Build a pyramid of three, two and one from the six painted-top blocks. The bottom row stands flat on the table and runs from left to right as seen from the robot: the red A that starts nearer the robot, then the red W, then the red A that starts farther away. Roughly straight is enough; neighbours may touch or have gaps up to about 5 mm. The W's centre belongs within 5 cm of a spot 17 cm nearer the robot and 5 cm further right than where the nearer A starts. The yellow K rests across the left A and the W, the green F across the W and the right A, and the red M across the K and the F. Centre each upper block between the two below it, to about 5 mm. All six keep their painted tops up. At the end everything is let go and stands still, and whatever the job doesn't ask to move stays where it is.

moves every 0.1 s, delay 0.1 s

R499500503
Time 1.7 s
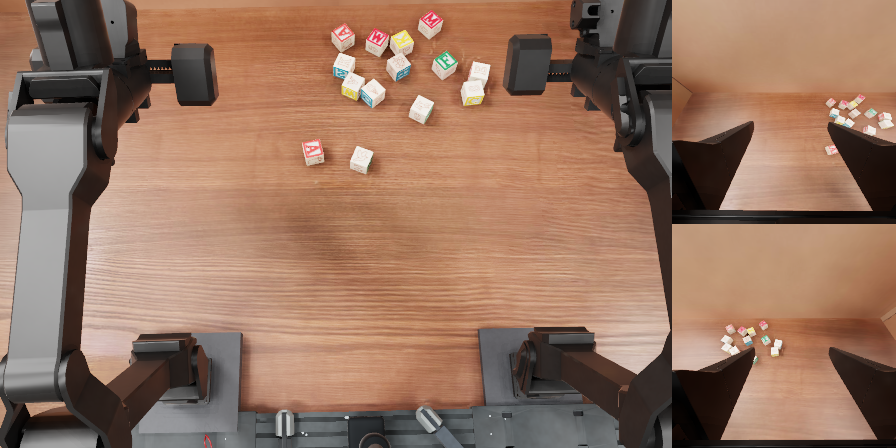C572 R568646356500564577600500501086 L442644351499565576600500501087

R494502510499498500500
R488504520499495500500
R482508530498492499500
R475511539498490499500
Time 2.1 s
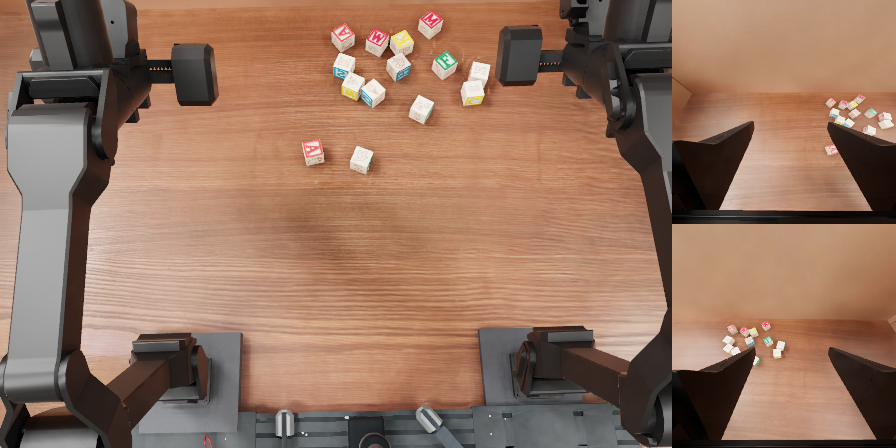C572 R565648361496565576600500505086 L442644351499565576600500501087

R468516545497489499500
R462523549497488499500
R456530550496487499500
R451536549497486499500
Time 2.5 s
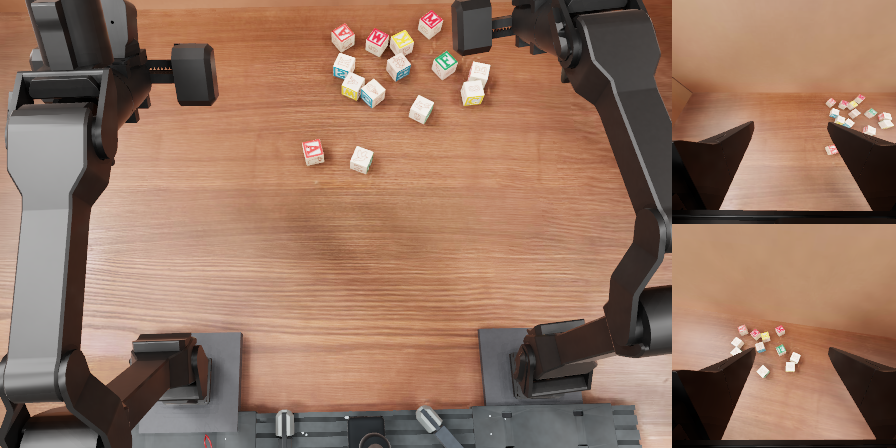C572 R551656379486569571598499521086 L442644351499565576600500501087

R447543546497485498500
R446547542497485498500
R445550535497486499500
R446552528497487499500
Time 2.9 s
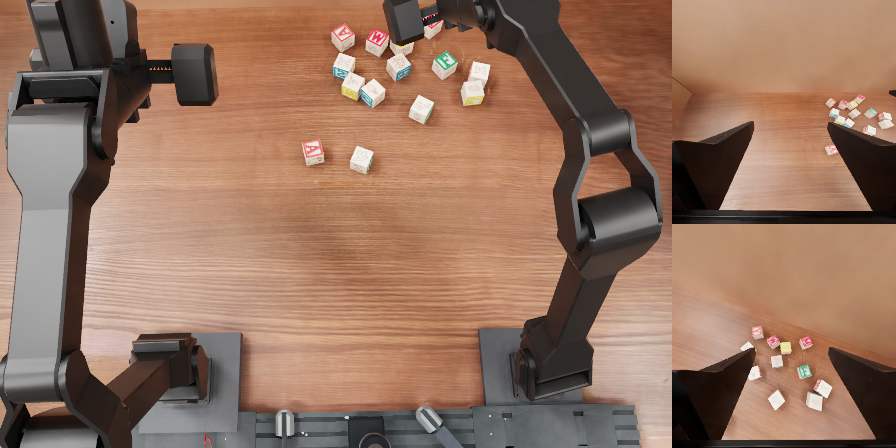C572 R529675396473573563592499540086 L442644351499565576600500501087

R450552522497488499500
R457547516498490499500
R464540511498491499500
R473529507499493499500
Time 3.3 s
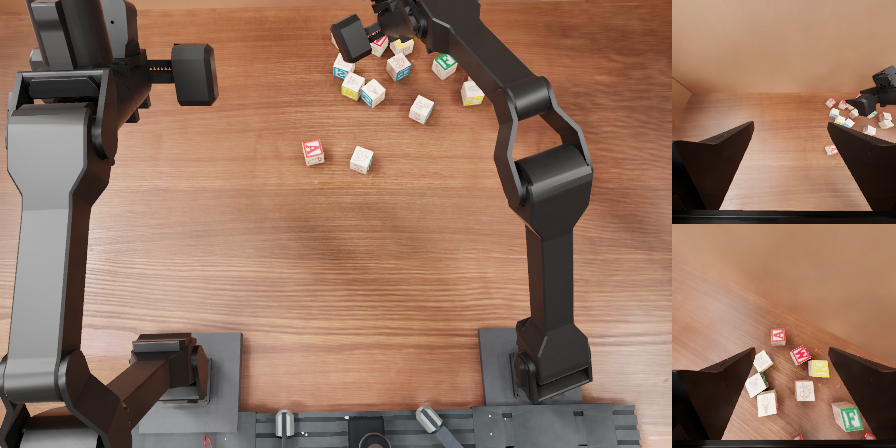C572 R510696402465576555584500554086 L442644351499565576600500501087

R484517503500496500500
R494507501
hold
hold
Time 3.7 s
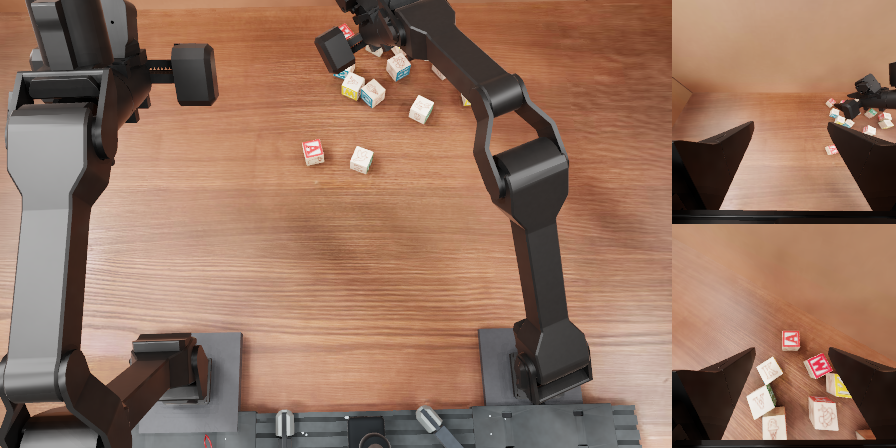C572 R504702403462576553581500558086 L442644351499565576600500501087

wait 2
R499505503499500499495
R498510506497501499495
R499508505498501499492
R497508504499500499492
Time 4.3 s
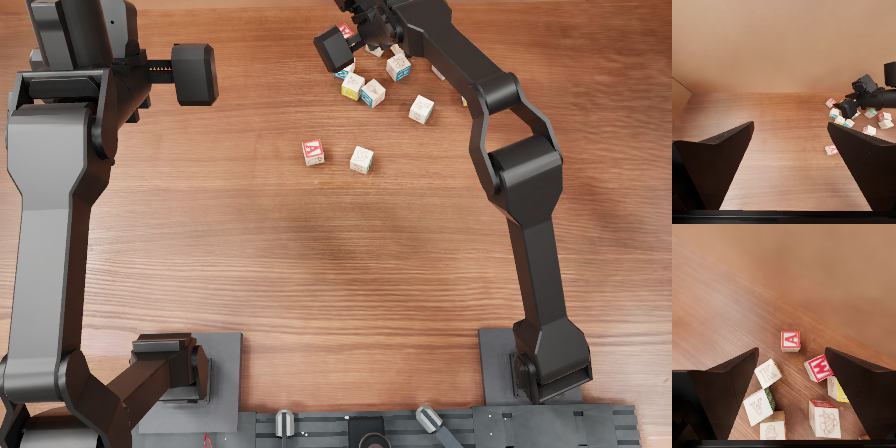C572 R504704405463577551581500558078 L442644351499565576600500501087

R497511506498500499492
R498509504498501499492
R497507505500501500492
R496509507500500500492
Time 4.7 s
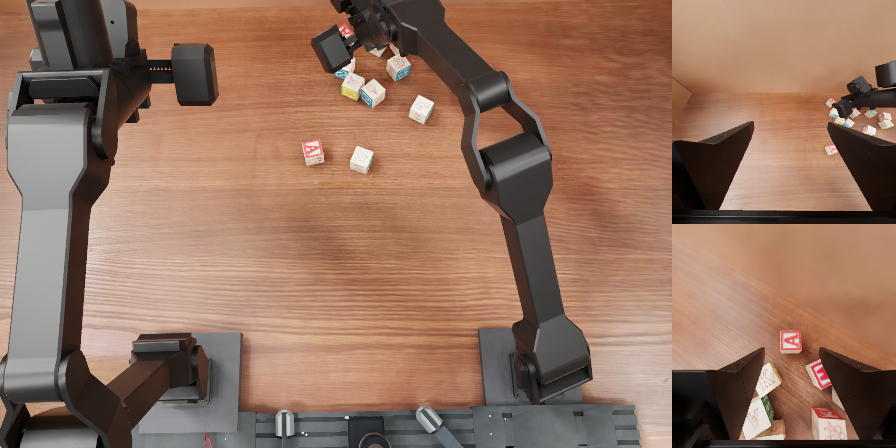C572 R503708406464579550582500558060 L442644351499565576600500501087

R496510508500500500492
R495511507500500500492
R494511508
R495511508
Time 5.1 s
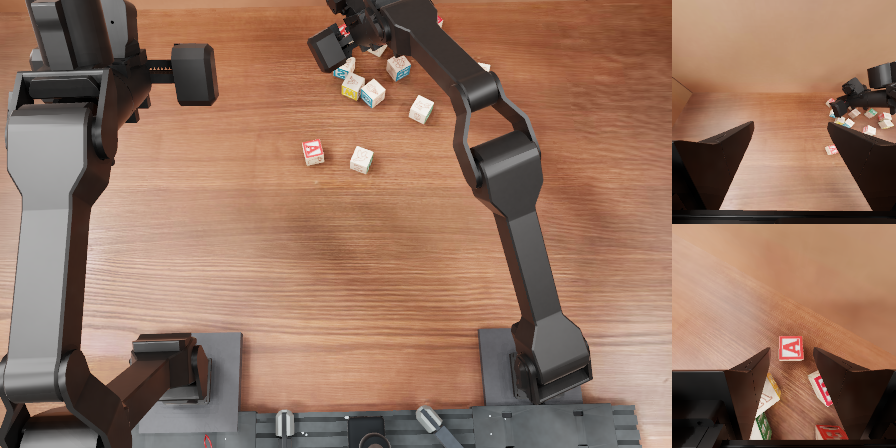C572 R501712409464579550582500558050 L442644351499565576600500501087

R497507506
R497505504
R499502502500500500495
R500500501500500500495
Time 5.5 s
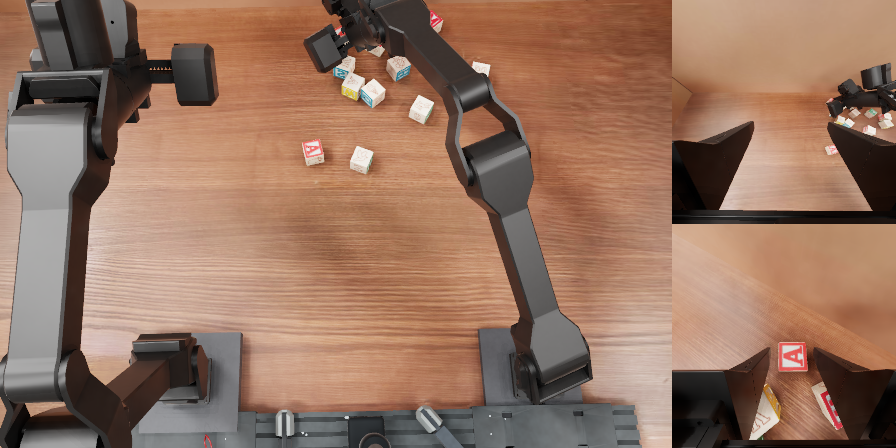C572 R499715411464579550582500558050 L442644351499565576600500501087

R501499500500500500492
R500500500500500500492
R500500500500500500492
R500499501500500500492
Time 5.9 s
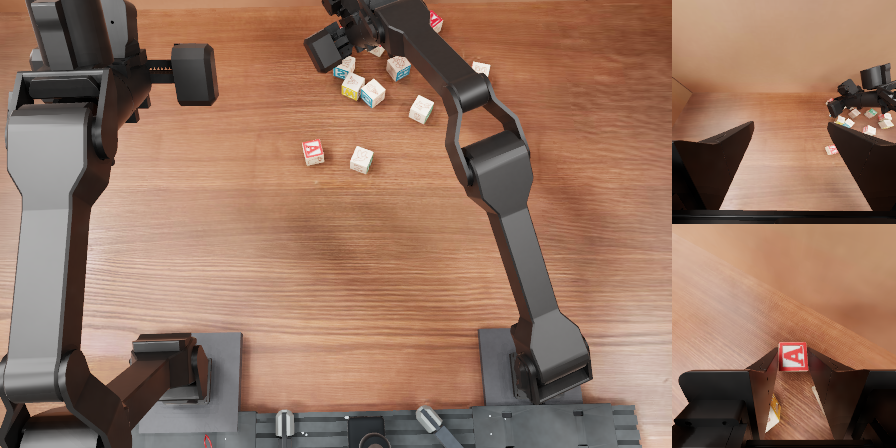C572 R499715411464579550582500558032 L442644351499565576600500501087

R500500500500500500492
R500501500500500500492
R500501500500500500495
R500499500500500500495
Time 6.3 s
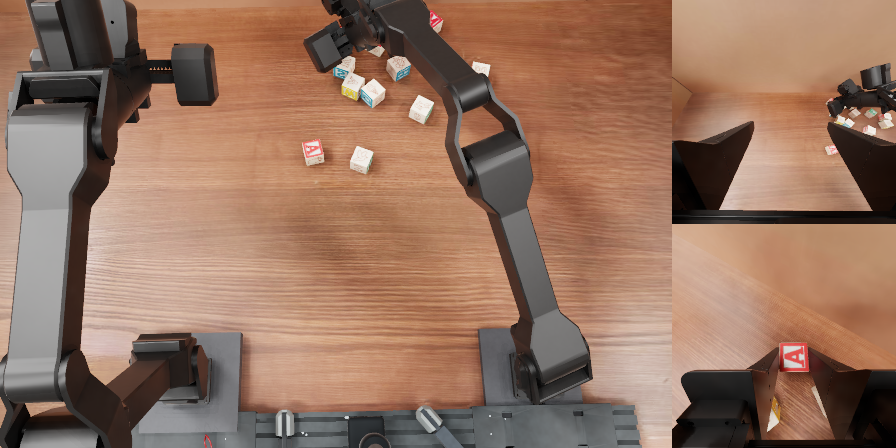C572 R499715411464579550582500558029 L442644351499565576600500501087

R500491500500500500506
R500484500
R500478499
R500475499
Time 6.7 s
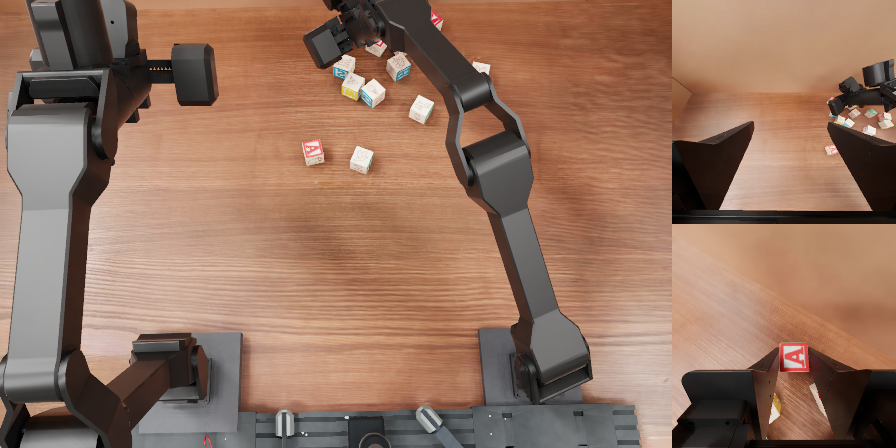C572 R499712411464579550582501558028 L442644351499565576600500501087

R501475493
R501475488
R501486491
R500496497
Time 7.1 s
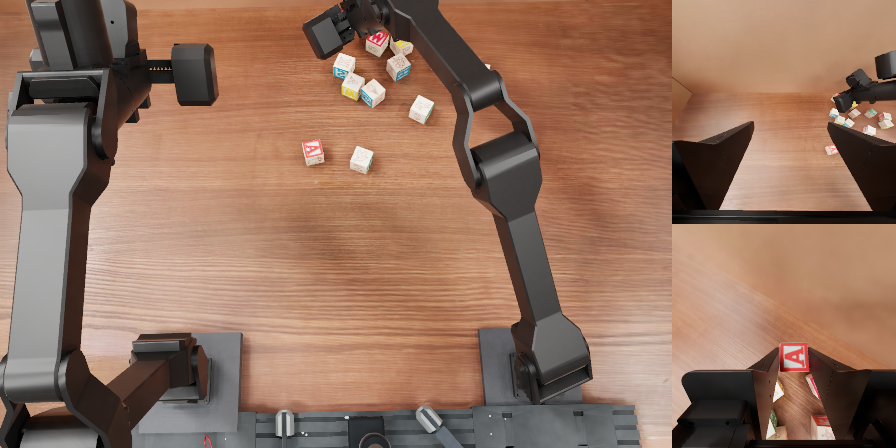C572 R500703409464579550582501558028 L442644351499565576600500501087

hold
hold
hold
hold
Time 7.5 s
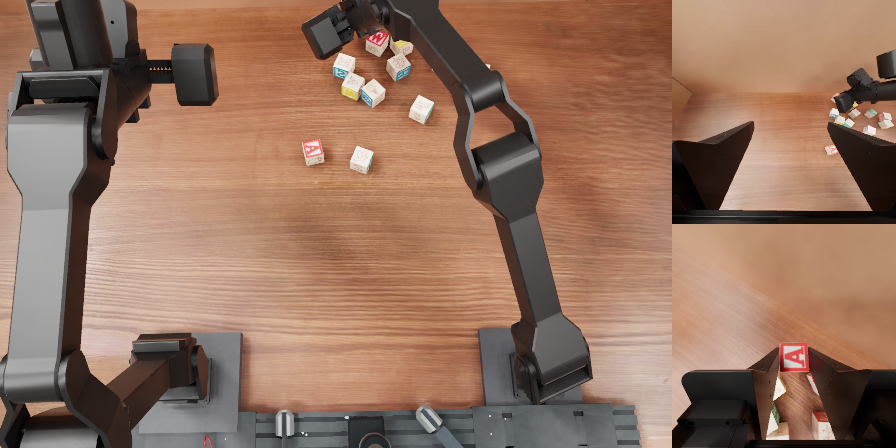C572 R499702408464579550581501558028 L442644351499565576600500501087

hold
R499500498
R498499495500498499500
R495498488500495499500
R494498481499493498500
R492499474498491497500
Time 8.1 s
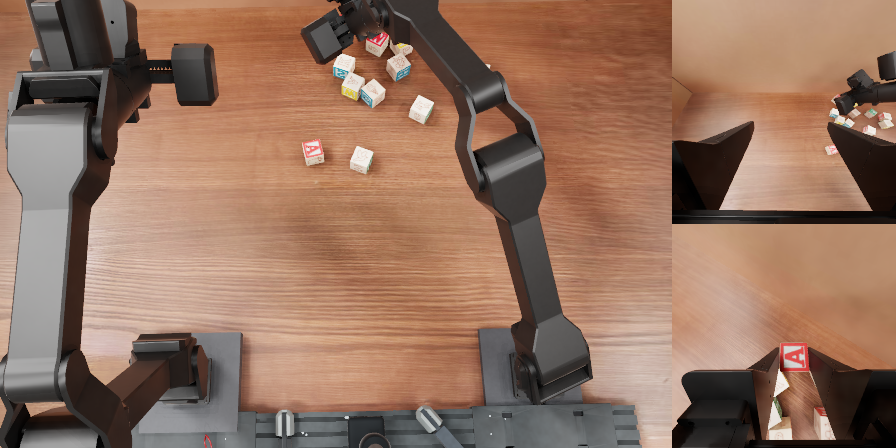C572 R499701405463579548579500561029 L442644351499565576600500501087

R491498468498489497500
R491498462499486497500
R492499457499485497500
R493500451499484497500
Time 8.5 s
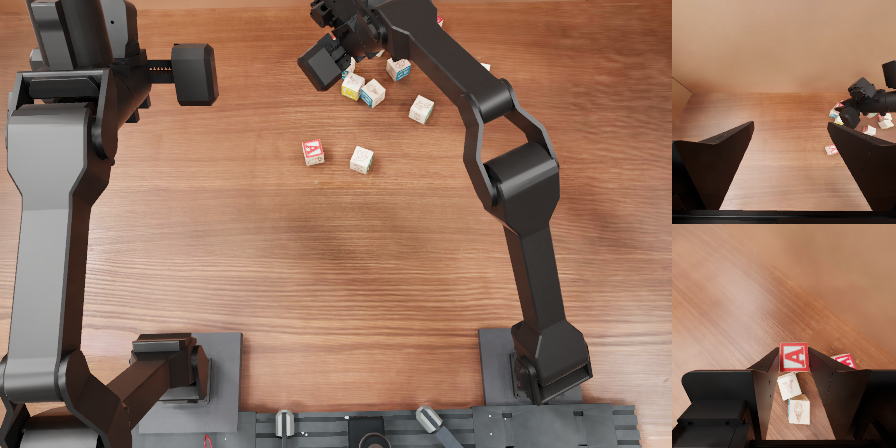C572 R496700391459582540568499573029 L442644351499565576600500501087

R495501447498484497500
R497501443498483497500
R499503440499482497500
R503506438499482497500
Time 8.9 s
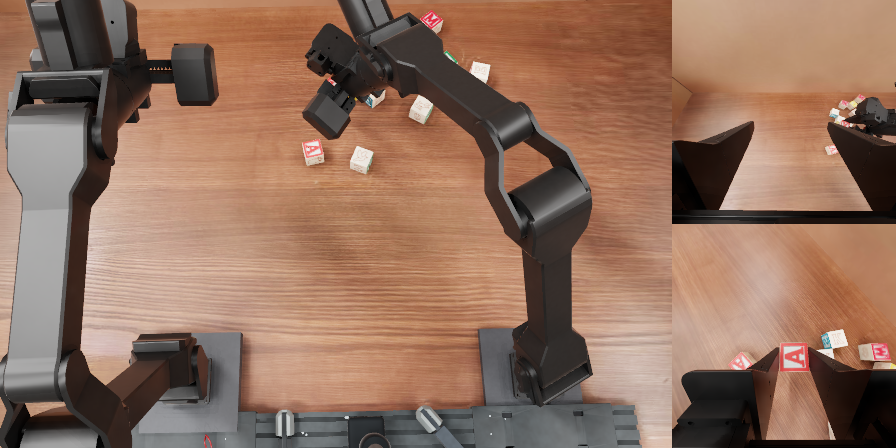C572 R495700370454584528550498586029 L442644351499565576600500501087

R505508437499482498500
R507508437499482499500
R510510439498483499500
R511511441499484499500
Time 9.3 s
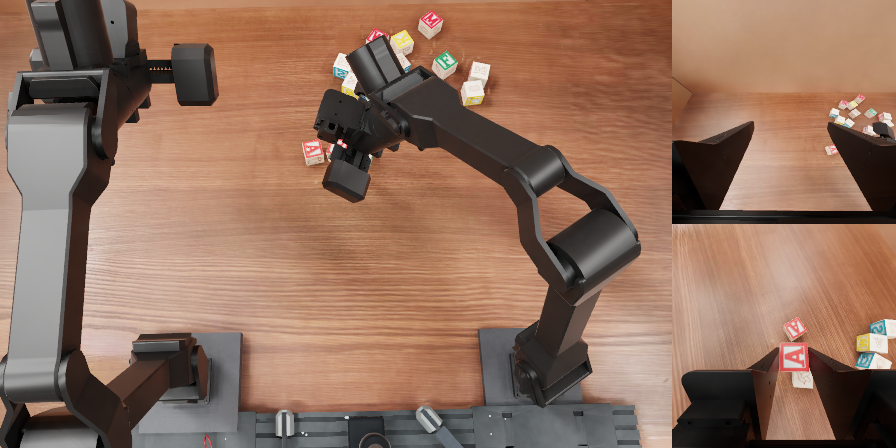C572 R497702348451585517530498595029 L442644351499565576600500501087

R512512445499485499500
R513512449499486499500
R513511455499488500500
R511510462500490500500
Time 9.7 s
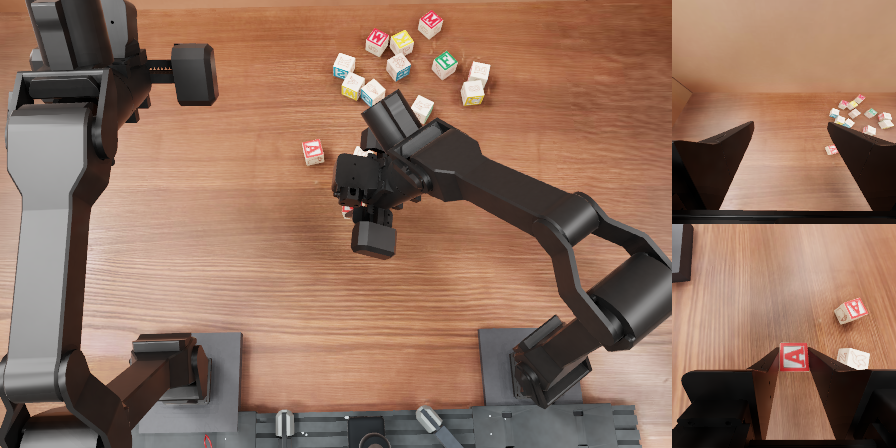C572 R503706324449586504508500600029 L442644351499565576600500501087

R509509469500491500500
R507506478500494500500
R505504487500497501500
R502502495
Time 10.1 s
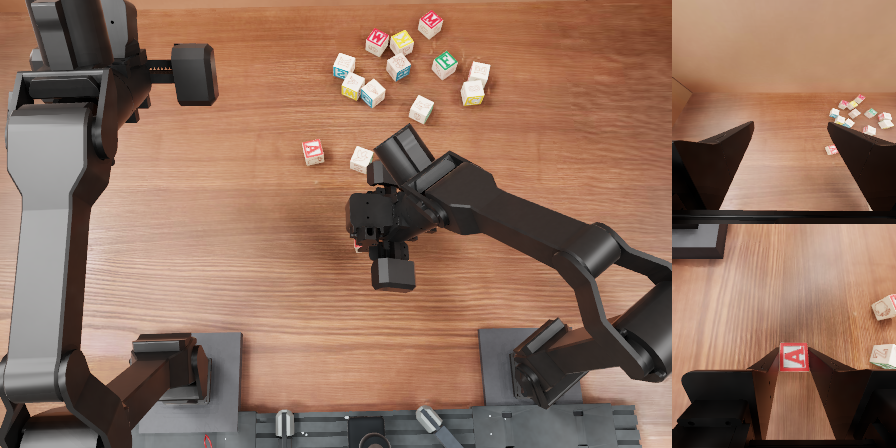C572 R507709313449586498497500600029 L442644351499565576600500501087

hold
hold
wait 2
R500505500
R499511501
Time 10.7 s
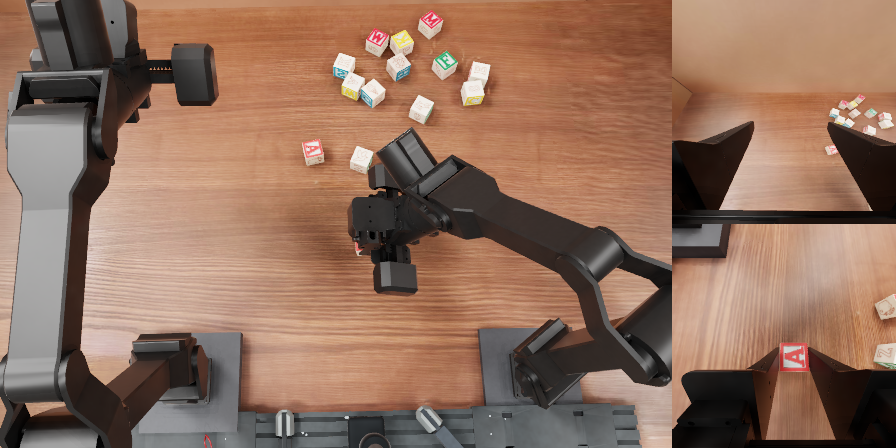C572 R507709312448586498497500600029 L442644351499565576600500501087

R499510500
R500508500
R500507500500500501500
R500507499
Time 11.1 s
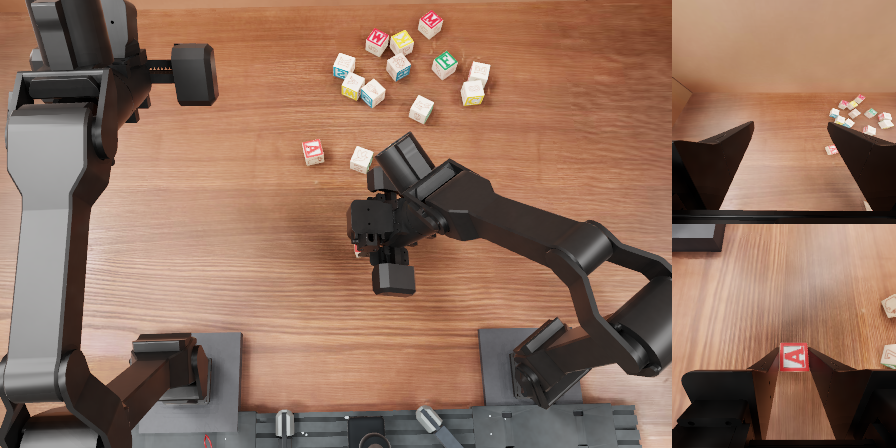C572 R507712312448586498497500600029 L442644351499565576600500501087

R500506500
R500504500
R500502499
R501502499499500500514
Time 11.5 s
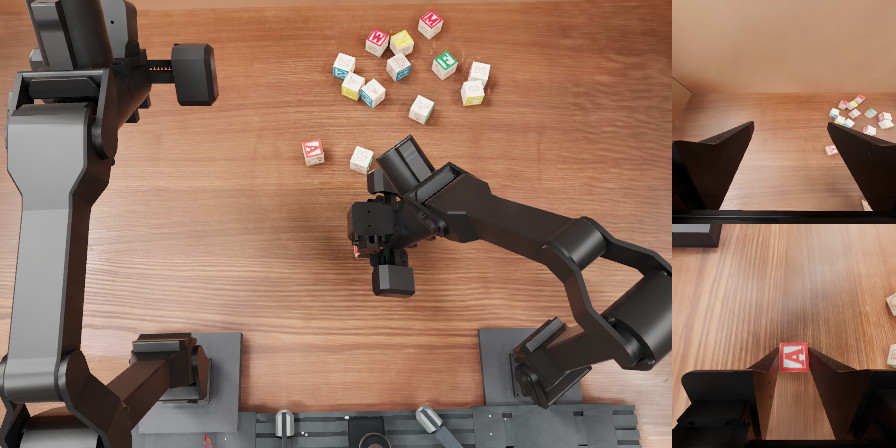C572 R507715312448585498497500600029 L442644351499565576600500501087

R500501499499500500514
R500500500500500500509
hold
hold
